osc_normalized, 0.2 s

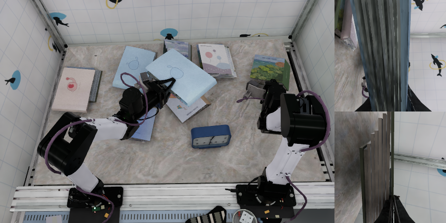R 432 -394 86, 92 -33 -23, 25 1 97, 2. L 362 15 200, 68 -73 -2, 2 -1 100, 19. Camera -172 -7 943, 49 5 -87, 0 -100 -5

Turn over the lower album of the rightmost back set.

[0.004, 0.015, 0.150, 0.363, -0.225, -0.082, 1.00, 0.000, 0.000, 0.000, 0.000, 0.000, 0.000, 1.00]
